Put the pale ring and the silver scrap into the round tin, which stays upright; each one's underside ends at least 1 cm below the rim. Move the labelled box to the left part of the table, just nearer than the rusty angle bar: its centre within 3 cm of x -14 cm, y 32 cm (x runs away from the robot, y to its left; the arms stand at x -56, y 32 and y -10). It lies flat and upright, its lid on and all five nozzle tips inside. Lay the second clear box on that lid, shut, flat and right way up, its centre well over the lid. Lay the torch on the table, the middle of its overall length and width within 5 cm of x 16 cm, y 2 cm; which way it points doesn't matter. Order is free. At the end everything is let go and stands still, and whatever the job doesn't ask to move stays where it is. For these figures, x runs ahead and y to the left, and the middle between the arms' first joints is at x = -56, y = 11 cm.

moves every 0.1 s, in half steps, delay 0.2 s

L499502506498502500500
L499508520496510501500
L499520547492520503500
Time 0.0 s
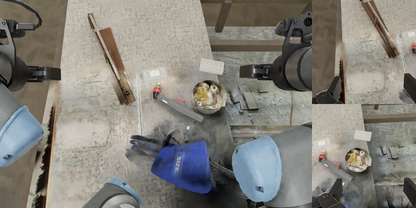C565 R564632334500587550600501498088 L426632332499587549600500502088

L502534572489532506500
L510552600483542508500
L525570622481552511500
L546594641479558511500
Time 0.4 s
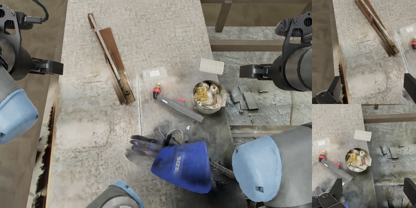C565 R564632334500587550600501498088 L426638343504590543599502485088

L570620654478562513500
L599644658476566516500
L627666652478570517500
L651682638478570517500
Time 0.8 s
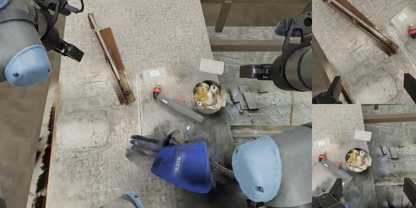C565 R564632334500587550600501498088 L437658370510596527586505449088

L670696617480570517500
L679698592482566517500
L679696563484562514500
L663680537486554514500
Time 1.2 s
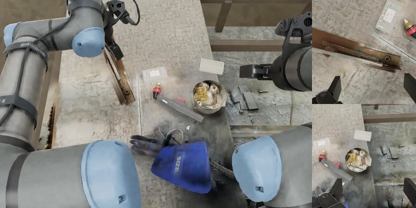C565 R564632334500587550600501498088 L467692392507599510555504417088

L642656518488544512500
L608618507491534509500
L569574502495520507500
L530534500498510502500
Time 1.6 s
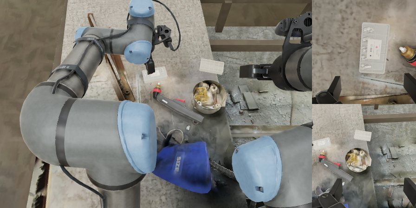C565 R564632334500587550600501498088 L493721397501600501528500404088

L506510499
L500502500
hold
hold
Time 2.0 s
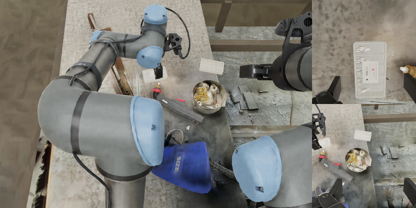C565 R564632334500587550600501498088 L497725397500600500524500403088

hold
L500508500500500500479
L500516500500502500479
L500528500500502500481
L500532500
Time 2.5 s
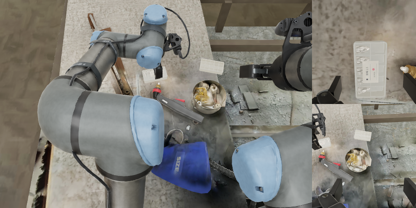C565 R564632334500587550600501498088 L497726397500600500524500403071

L500536500
L500534498
L500530498
L500524498
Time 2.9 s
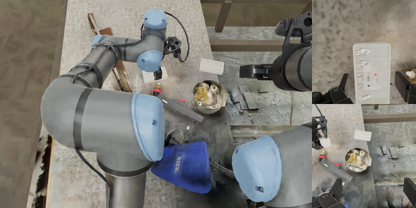C565 R564632334500587550600501498088 L497731397500600500523500403067

L500516500
L500510498
L500506498500500500460
L500504498500500500460
